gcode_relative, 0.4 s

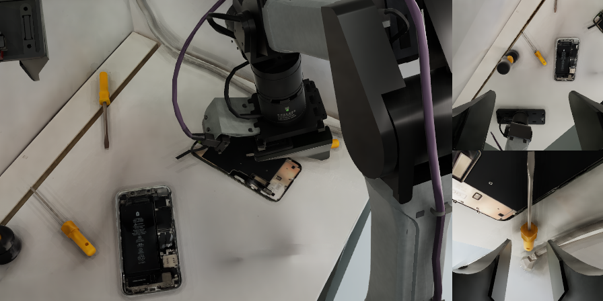R 336 -203 22, -2 -18 -98, 100 1 -2, 43. L 268 153 309, 47 2 -88, -1 -100 -2, 87. Camera -119 -5 710, 55 -9 -83, -16 -99 0

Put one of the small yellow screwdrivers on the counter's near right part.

T1 G91 G1 X-0.6 Y0.2 Z-0.1 A0.0 B0.2 C0.0 S42.4
